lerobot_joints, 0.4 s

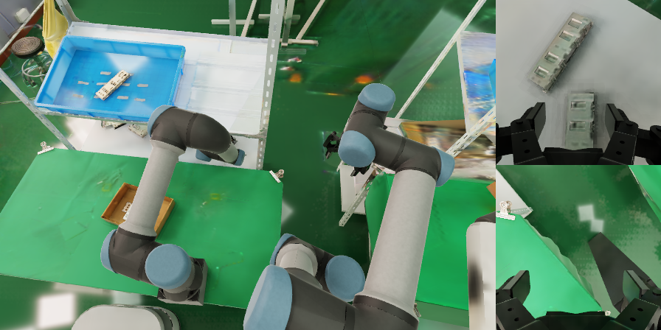R joints -203 -118 117 -88 -91 18, 319 -245 557, -2 -1 -100, -66 -75 3, 85. L joints -194 -21 87 -187 -101 35, 767 155 59, 45 -30 -84, -75 -64 -17, 56. Camera -158 37 1311, 51 1 -86, 6 -100 3
{"right_j1.pos": -202.9, "right_j2.pos": -117.7, "right_j3.pos": 116.8, "right_j4.pos": -88.4, "right_j5.pos": -91.1, "right_j6.pos": 18.4, "right_grip.pos": 100, "left_j1.pos": -193.6, "left_j2.pos": -20.6, "left_j3.pos": 86.7, "left_j4.pos": -186.9, "left_j5.pos": -101.0, "left_j6.pos": 35.5, "left_grip.pos": 65}

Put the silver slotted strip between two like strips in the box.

{"right_j1.pos": -202.9, "right_j2.pos": -117.7, "right_j3.pos": 116.8, "right_j4.pos": -88.4, "right_j5.pos": -91.1, "right_j6.pos": 18.4, "right_grip.pos": 100, "left_j1.pos": -194.0, "left_j2.pos": -20.5, "left_j3.pos": 86.0, "left_j4.pos": -185.4, "left_j5.pos": -100.0, "left_j6.pos": 36.7, "left_grip.pos": 66}
